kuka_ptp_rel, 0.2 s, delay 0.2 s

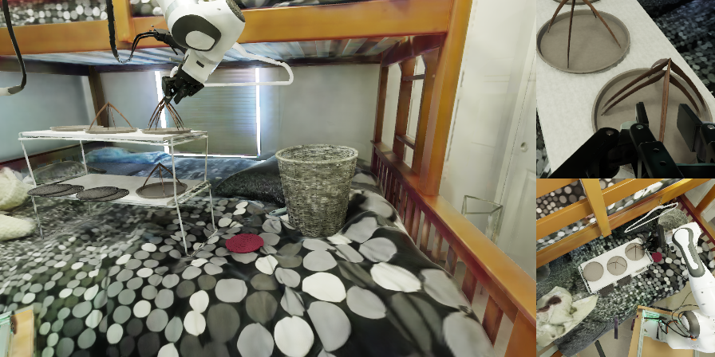R joints 26 15 -7 -89 55 99 81, 408 -543 560, 76 26 -59, 29 -96 -5, 32. Camera -498 -238 587, 77 -56 -31, -60 -80 -2

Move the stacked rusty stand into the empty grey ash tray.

PTP_REL {A1 0.17, A2 0.11, A3 0.26, A4 -0.53, A5 0.48, A6 0.65, A7 -0.40}
GRIP(26.5)
